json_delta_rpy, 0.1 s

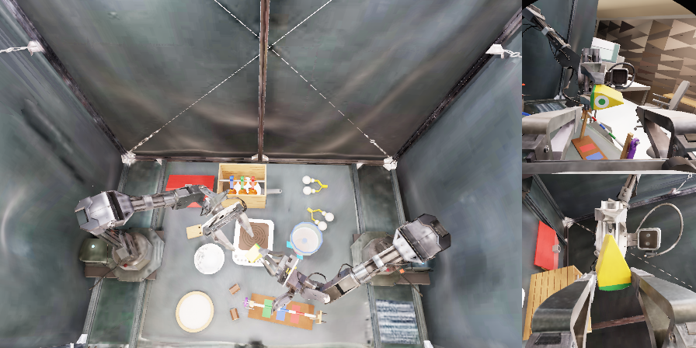R -45 -9 291, 50 86 -2, 22 -10 97, 31. L -4 51 288, -74 -67 10, -63 73 24, 68. Camera -226 7 1233, 43 -1 -90, 2 -100 2

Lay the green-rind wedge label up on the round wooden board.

{"right": {"position": {"x": 0.5, "y": -0.7, "z": -1.3}, "rotation": {"roll": -0.2, "pitch": -0.2, "yaw": 0.1}, "grip": 0.23}, "left": {"position": {"x": 0.1, "y": -0.4, "z": -1.0}, "rotation": {"roll": 0.1, "pitch": 0.1, "yaw": 0.1}, "grip": 1.00}}
